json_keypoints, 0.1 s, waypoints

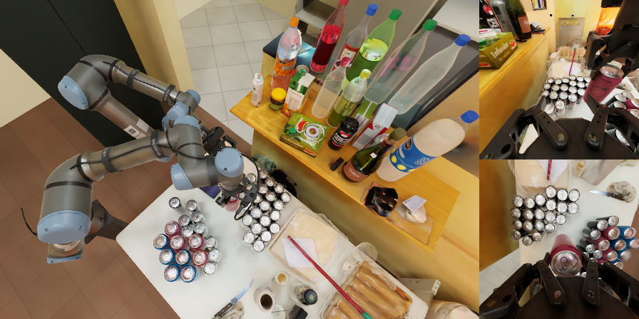R 523 187 343, 0 0 -100, 9 -100 0, 66. L 442 291 343, 82 12 -55, 14 -99 0, 87. Camera 710 6 1180, -28 34 -90, 75 66 1
{"right": {"points": [523.6, 187.0, 463.4, 519.3, 230.0, 343.4, 526.6, 144.1, 343.4]}, "left": {"points": [343.2, 277.1, 409.9, 449.7, 238.1, 343.4, 434.4, 344.4, 343.3]}}

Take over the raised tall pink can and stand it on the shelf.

{"right": {"points": [526.9, 190.3, 463.3, 524.9, 213.3, 343.4, 528.2, 167.8, 343.2]}, "left": {"points": [350.5, 195.4, 353.5, 461.4, 154.7, 295.8, 448.6, 261.1, 295.8]}}
